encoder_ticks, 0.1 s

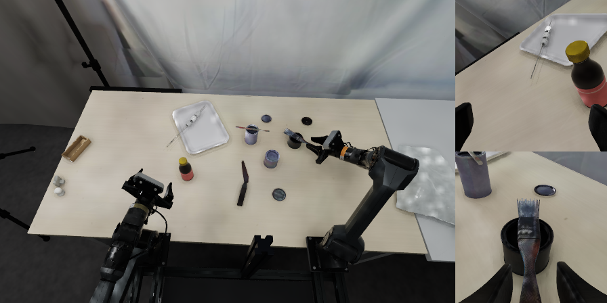R joints -27 129 -62 -94 -63 27, 433 -302 59, 55 72 -42, 81 -58 8, 35. L joints -9 11 -4 15 19 15, 189 291 168, 94 -4 -35, -22 -84 -49, 100. Camera -148 30 931, 52 2 -86, 4 -100 0
1742,3518,1348,981,1328,2358,35,1941,2175,1999,2220,2260,2223,100

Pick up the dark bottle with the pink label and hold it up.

1737,3503,1355,965,1319,2369,36,1886,2236,1974,2285,2284,2273,95
